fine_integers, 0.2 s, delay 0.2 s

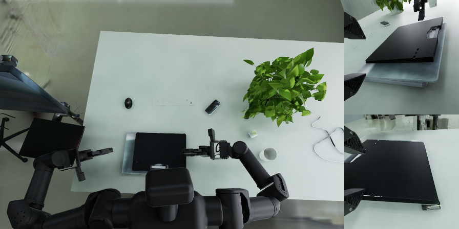R 292 -98 71, 3 85 -53, -3 -53 -85, 60. L 296 339 134, 30 -78 -54, 2 58 -82, 60. Camera 57 -14 1343, 36 -1 -93, 0 -100 1
29162,-9765,7131,-21312,439,-140,5971,29629,33878,13379,-1757,25306,-13177,6027

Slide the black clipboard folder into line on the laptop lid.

29271,-5997,7147,-21247,402,-132,6002,29635,33879,13375,-1762,25306,-13174,6040
